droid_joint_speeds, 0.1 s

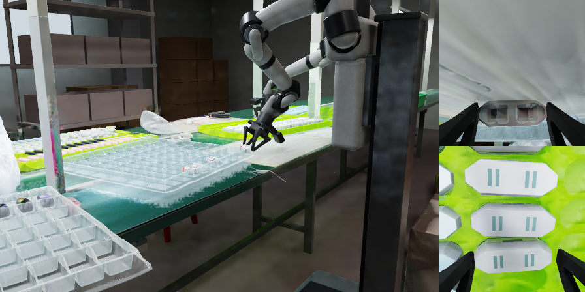R joints -53 37 -50 -47 -6 2 -67, 541 -349 34, 5 17 -98, 98 -19 2, 72. L joints -74 15 -117 -110 -7 79 -48, 314 129 16, 27 50 -82, -88 47 0, 60. Camera -451 1287 304, 60 -77 -20, -79 -61 -1

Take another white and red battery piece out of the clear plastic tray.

[-0.09, 0.14, -0.12, -0.18, 0.11, 0.07, -0.02, 0.21, 0.01, 0.00, 0.00, 0.00, 0.00, 0.01, 0.00, 0.79]
